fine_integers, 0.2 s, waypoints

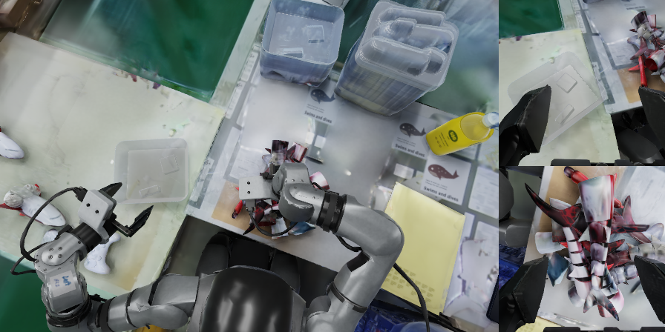R 232 -15 144, -10 10 -99, 97 22 -7, 80. L 161 276 231, 75 -33 -58, -38 -92 4, 80. Camera 149 39 858, 20 2 -98, 19 -98 2
23209,-1464,14446,-18810,-23437,-244,7980,16079,27583,23091,25687,-4845,13163,7980

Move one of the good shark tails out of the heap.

24439,-2362,15197,-19469,-24259,-107,7980,16080,27582,23092,25690,-4850,13163,7980
